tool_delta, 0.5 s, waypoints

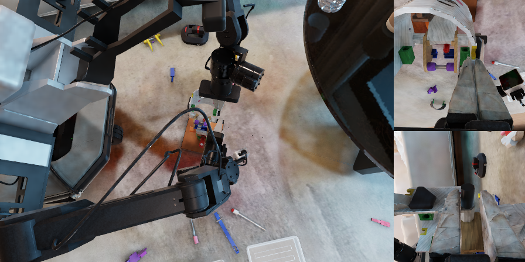R 71 796 307, 25 17 95, -4 99 -17, 18. L 64 720 332, -1 99 -17, 98 -2 -22, 4. Camera 987, 0 94 33, 100 0 0

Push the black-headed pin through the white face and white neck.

R508498474500503497500 L500500500500500500496
